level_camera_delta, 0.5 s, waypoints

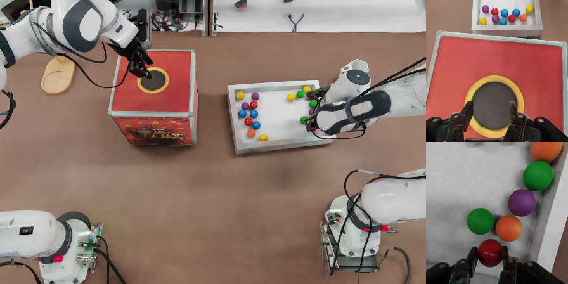R 450 973 476, -1 100 0, 94 1 35, 35. L -200 687 545, 35 94 4, 11 0 -99, 51. Camera 1027, 2 92 38, 100 -2 0

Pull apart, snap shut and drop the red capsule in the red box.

R433379474510479515466 L513439457501500488501
